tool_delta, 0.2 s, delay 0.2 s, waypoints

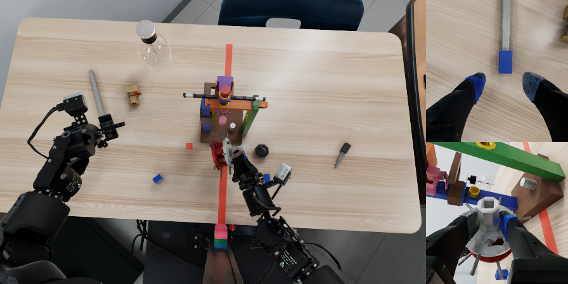R 60 653 121, -36 15 92, 31 95 -4, 22. L -306 706 197, -17 88 44, 95 2 32, 44. Camera 762, 0 98 22, 100 0 0

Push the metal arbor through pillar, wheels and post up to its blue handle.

R505495505491516543478 L502502500498502501501
